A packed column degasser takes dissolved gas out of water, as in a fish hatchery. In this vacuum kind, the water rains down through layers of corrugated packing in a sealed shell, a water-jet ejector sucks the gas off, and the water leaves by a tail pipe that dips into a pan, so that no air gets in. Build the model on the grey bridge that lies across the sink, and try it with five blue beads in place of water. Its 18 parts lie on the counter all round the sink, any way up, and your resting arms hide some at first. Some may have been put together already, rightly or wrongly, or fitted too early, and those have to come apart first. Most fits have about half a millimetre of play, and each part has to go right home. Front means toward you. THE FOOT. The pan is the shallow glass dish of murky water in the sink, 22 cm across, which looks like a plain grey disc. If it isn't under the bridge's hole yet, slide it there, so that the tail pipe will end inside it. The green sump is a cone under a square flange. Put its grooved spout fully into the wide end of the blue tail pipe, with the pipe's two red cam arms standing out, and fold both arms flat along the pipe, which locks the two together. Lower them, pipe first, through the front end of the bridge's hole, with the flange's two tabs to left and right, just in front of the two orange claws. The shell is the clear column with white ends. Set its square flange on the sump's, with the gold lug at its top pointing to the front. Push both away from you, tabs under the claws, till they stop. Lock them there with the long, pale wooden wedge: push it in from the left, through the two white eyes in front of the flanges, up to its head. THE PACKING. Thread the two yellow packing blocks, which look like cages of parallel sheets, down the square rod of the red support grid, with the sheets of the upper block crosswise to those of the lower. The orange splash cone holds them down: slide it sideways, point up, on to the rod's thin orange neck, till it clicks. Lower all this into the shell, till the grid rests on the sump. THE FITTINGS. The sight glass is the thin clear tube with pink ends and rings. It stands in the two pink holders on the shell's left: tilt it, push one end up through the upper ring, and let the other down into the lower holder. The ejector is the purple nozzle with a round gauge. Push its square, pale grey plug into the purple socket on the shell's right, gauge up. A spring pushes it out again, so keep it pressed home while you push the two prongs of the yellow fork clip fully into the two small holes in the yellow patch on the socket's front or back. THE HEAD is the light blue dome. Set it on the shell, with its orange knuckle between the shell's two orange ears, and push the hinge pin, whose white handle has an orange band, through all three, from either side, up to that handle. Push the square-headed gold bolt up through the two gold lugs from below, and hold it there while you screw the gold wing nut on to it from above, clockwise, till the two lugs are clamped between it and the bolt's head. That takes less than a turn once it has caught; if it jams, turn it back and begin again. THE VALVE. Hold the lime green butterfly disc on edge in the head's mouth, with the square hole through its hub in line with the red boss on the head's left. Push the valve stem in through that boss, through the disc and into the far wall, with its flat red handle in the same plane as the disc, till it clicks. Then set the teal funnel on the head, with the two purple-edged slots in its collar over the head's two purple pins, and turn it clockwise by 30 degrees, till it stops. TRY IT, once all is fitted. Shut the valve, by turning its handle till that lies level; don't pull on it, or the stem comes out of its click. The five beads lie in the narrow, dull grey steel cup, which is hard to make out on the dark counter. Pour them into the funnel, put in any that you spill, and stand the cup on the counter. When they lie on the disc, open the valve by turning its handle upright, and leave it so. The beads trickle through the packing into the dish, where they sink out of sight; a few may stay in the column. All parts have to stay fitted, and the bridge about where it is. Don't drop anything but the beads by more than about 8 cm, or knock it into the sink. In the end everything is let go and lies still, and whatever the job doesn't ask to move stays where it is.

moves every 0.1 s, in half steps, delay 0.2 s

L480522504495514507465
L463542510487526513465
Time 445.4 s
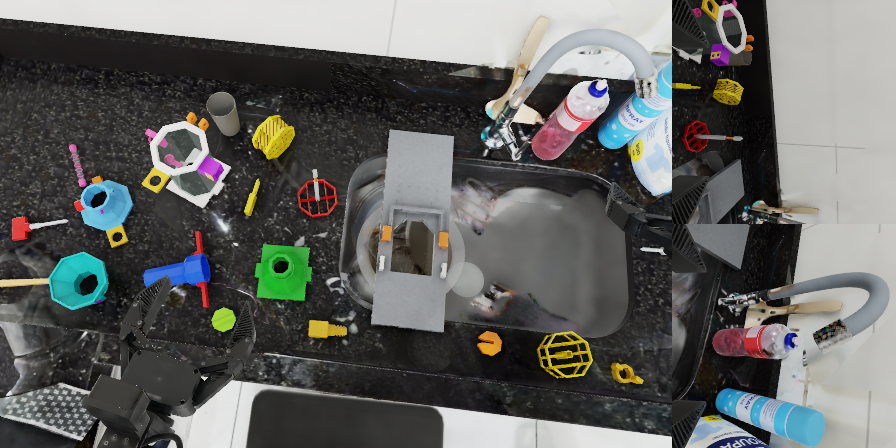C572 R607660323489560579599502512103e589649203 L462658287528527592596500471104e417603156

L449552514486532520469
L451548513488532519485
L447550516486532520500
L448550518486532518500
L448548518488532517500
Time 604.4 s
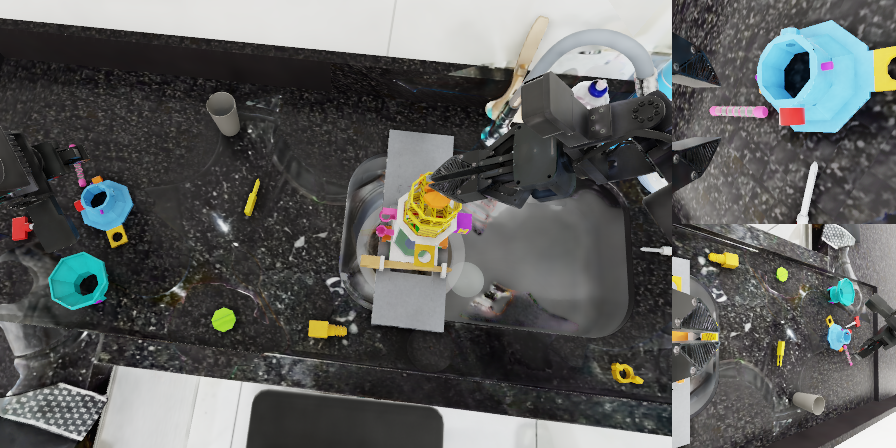C572 R535653317430571509513500599007e620616238 L378707350481587546408500461047e390608251

R500518500
R500516500
R500516500
R500518500
R500518500
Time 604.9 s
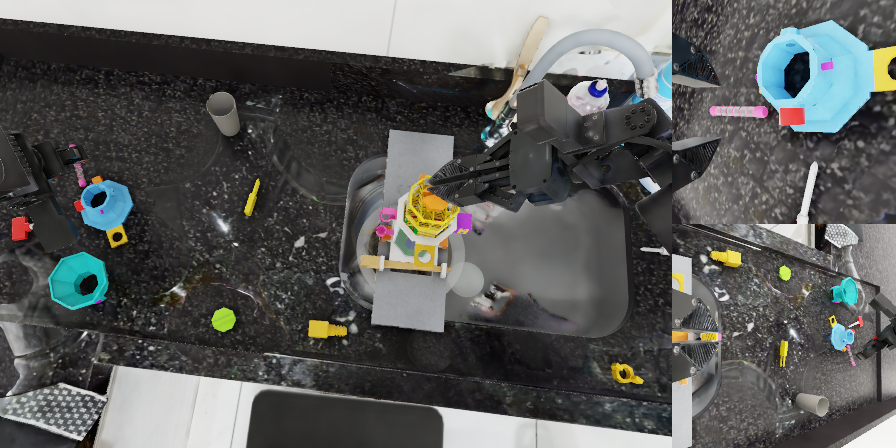C572 R535656317430571509513501599007e620617237 L378707350481587546408500461047e390608251

R500516500
R500516500
R500516500
R500516500
R500518500
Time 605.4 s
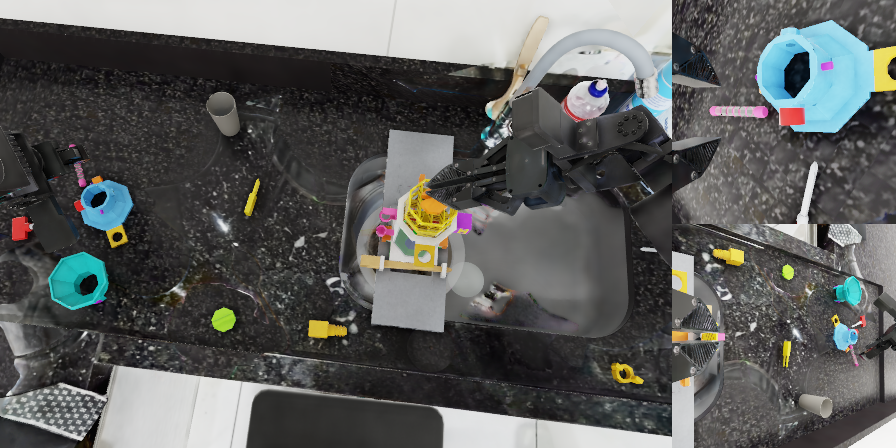C572 R535660317430571509513501599007e619618236 L378707350481587546408500461047e390608251

R500516500
R500516500
R500518500
R500518498
R500516498
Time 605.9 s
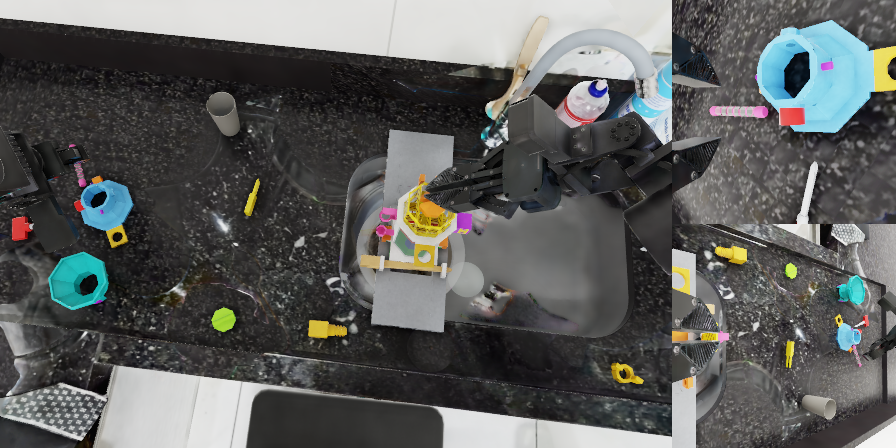C572 R535663317430571509513501599007e619619236 L378707350481587546408500461047e390608251

R500516500
R500516500
R500516500
R500518500
R500518500
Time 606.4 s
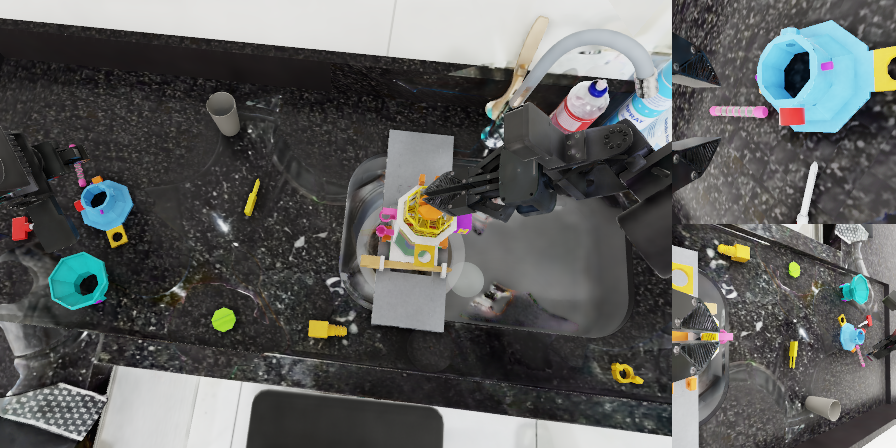C572 R535666317430571509513501599007e618620235 L378707350481587546408500461047e390608251

R500516500
R500516500
R500516500
R500518498
R500518498
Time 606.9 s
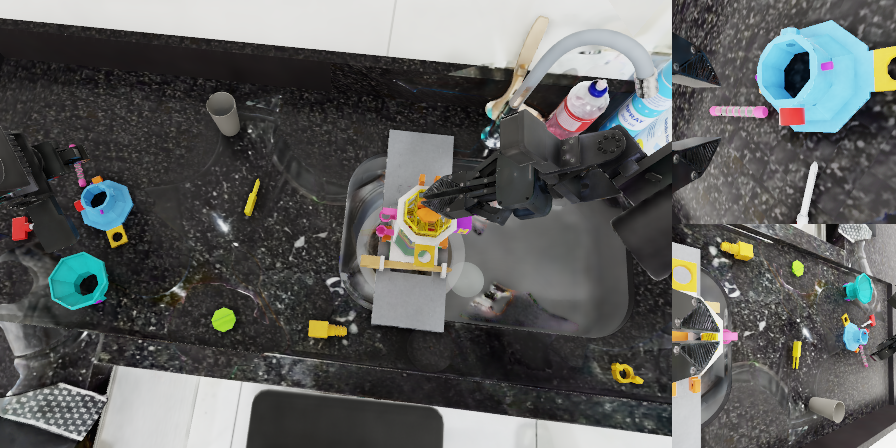C572 R535670317430571509513501599007e618621235 L378707350481587546408500461047e390608251

R500516500
R500516500
R500518500
R500516498
R500516498
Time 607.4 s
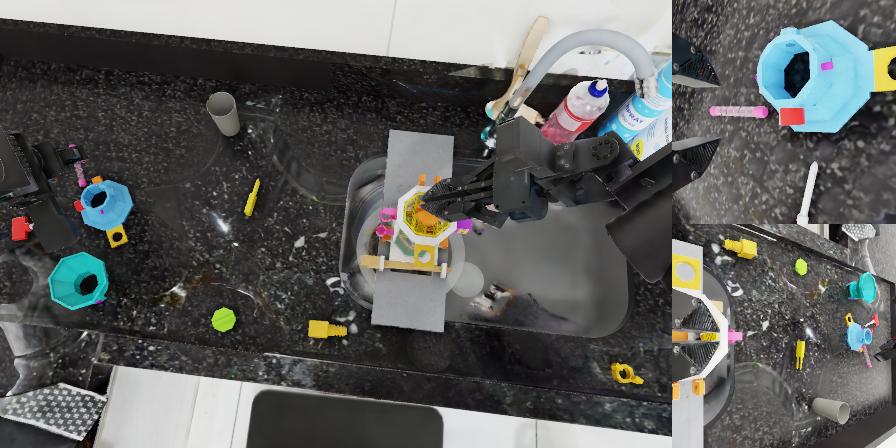C572 R535673317430571509513501599007e617622234 L378707350481587546408500461047e390608251

R500518500
R500518500
R500516500
R500516500
R500516498
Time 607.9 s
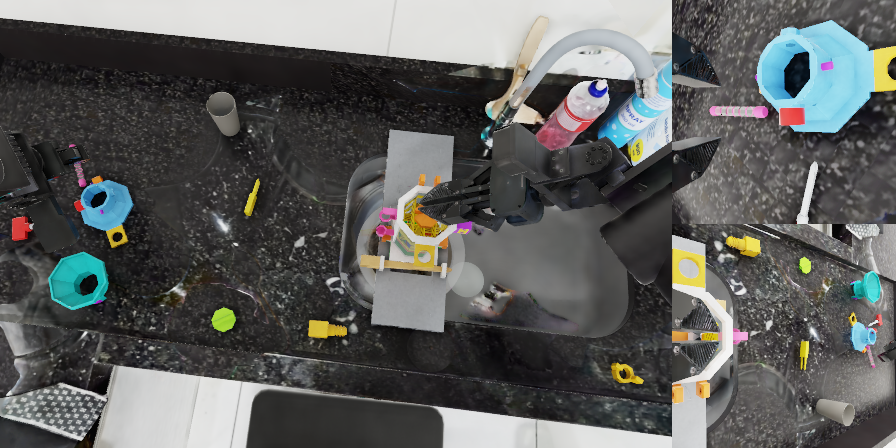C572 R535676317430571509513501599007e617623234 L378707350481587546408500461047e390608251

R500516498
R500518500
R500516500
R500512500
R500508500e494510497
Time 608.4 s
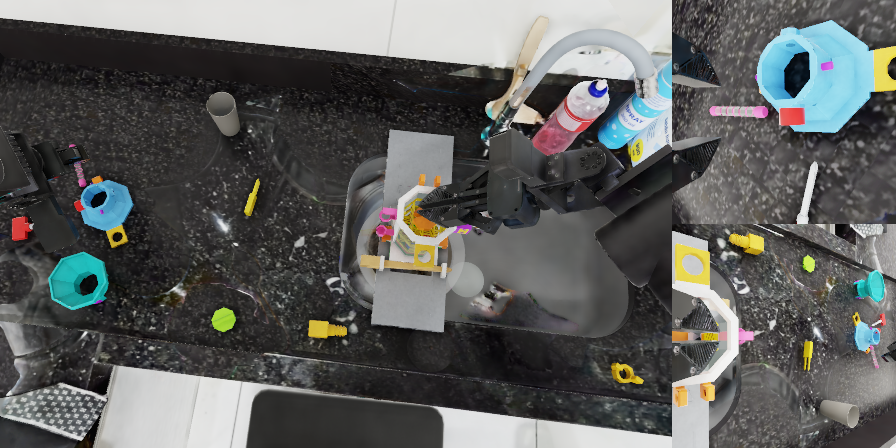C572 R535679317430571509513501599007e616624234 L378707350481587546408500461047e390608251

R498508498
R500508500
R500504500
hold
hold
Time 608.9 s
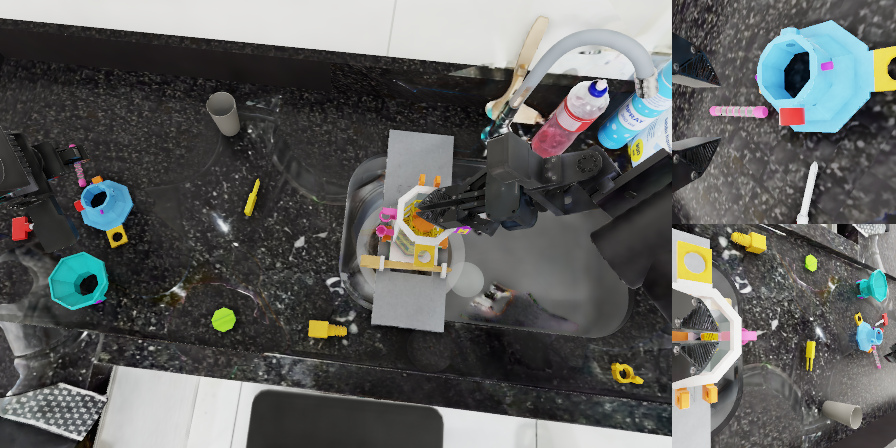C572 R535681317430571509513501599007e615625233 L378707350481587546408500461047e390608251

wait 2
R500502500500500500514 L499514506500502500479
R500502500500500500510 L497528512498504500479
R510492497500500500508 L501532514498502500483
R518480496 L506524517500500498494
R524476497 L501518514
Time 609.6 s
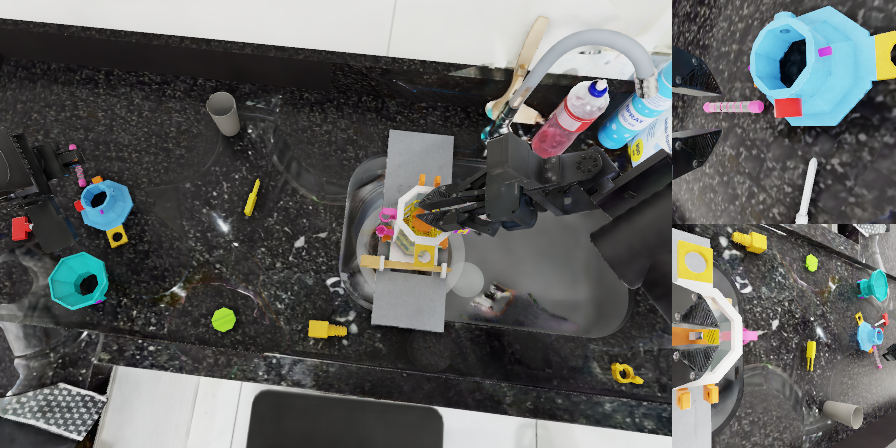C572 R535681317430571509513501599014e615625233 L377709351481587546408499462032e391609252

R516486500 L501510508
R512488499 L503508508
R512488499 L503508508
R514486500 L505510508
R514488499 L505510508
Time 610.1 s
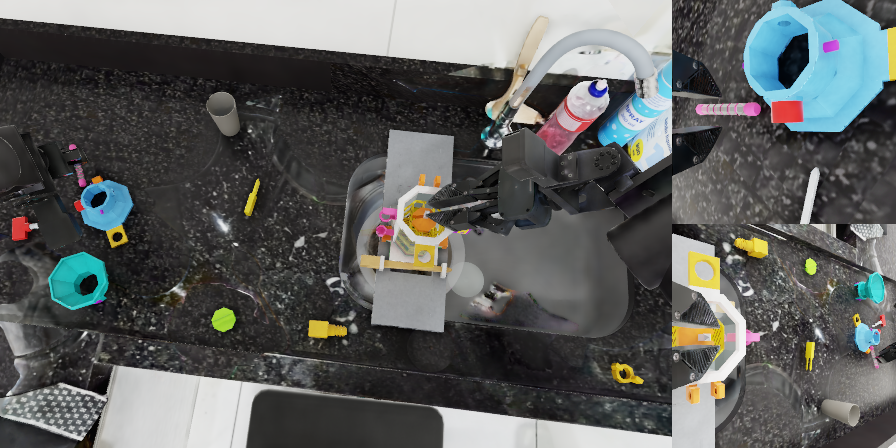C572 R538677316430571509513501599015e617623232 L377714353481587546408500462026e395612256

R514486499 L503510506
R514486499 L503510506
R508490499 L503506506
R504496500 L505502506
L504500504
